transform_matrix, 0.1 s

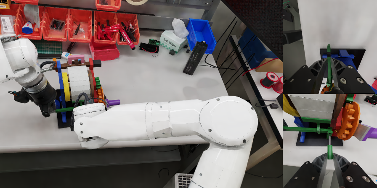R 414 18 75, 51 2 -86, 26 -96 13, 14. L 460 162 76, 7 -24 -97, 96 28 -1, 7. Camera -15 -8 858, 60 -15 -79, 0 -98 18
right matrix: 0.821 0.262 0.507 0.414 0.293 -0.956 0.020 0.018 0.490 0.132 -0.861 0.075; gripper: 0.014
left matrix: -0.275 0.959 0.066 0.460 0.928 0.282 -0.244 0.162 -0.253 -0.006 -0.967 0.076; gripper: 0.007

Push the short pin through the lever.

right matrix: 0.820 0.264 0.508 0.414 0.295 -0.955 0.020 0.018 0.490 0.133 -0.861 0.075; gripper: 0.000
left matrix: -0.275 0.959 0.064 0.460 0.928 0.283 -0.244 0.161 -0.252 -0.008 -0.968 0.076; gripper: 0.000
